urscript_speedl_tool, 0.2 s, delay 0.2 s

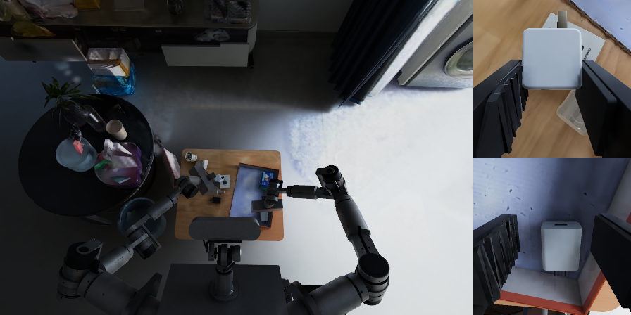R 159 1464 259, -2 100 2, 100 2 7, 52. L -96 1445 411, 43 87 26, 53 -1 -85, 35. Camera 1529, 1 94 35, 100 -1 0

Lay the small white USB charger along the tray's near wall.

speedl(in_tool([0.000, 0.000, 0.000, 0.00, 0.00, 0.00]), a=5) # right
rq_move(78) # right
speedl(in_tool([0.014, 0.108, 0.027, -0.19, 0.00, 0.33]), a=5) # left
rq_move(255) # left
